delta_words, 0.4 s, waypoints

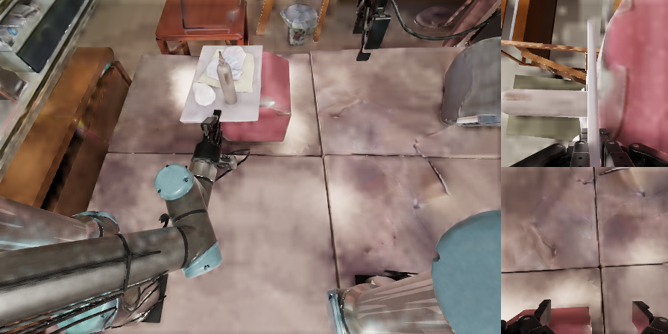R 241 342 467, 10 100 0, -10 1 -99, 88. L -113 541 435, 17 -3 99, 10 99 2, 13. Camera 754, -2 90 43, 100 2 0

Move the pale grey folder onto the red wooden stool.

R right 0 open 1 L left 81 up 102 away 82 tipnear 1 cw 1 tipleft 6 close 13
